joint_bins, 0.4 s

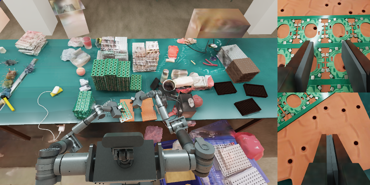R joints 146 -93 -112 -44 49 77 -60, 589 -17 39, 16 60 -79, 97 -25 1, 0. L joints -110 -83 143 -102 -28 66 10, 503 59 46, 27 -61 -74, -92 -40 0, 25. Camera -107 -41 1309, 54 -4 -84, -3 -100 2

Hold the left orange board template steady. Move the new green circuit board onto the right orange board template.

127 128 128 129 128 127 127 0 129 129 128 130 128 125 130 78
